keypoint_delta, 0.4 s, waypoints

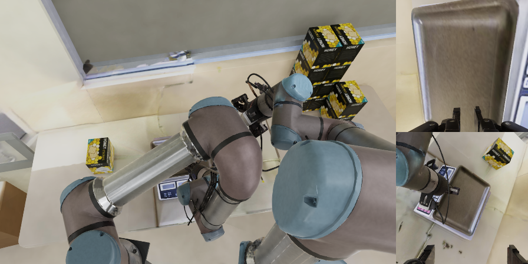R 145 810 533, -38 90 23, -53 -42 74, 88. L -50 1168 520, -46 69 56, 14 68 -72, 20. Camera 1322, 0 85 52, 100 0 0

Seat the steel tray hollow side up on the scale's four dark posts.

R500500500498498503502502497 L469493524538511510537505517
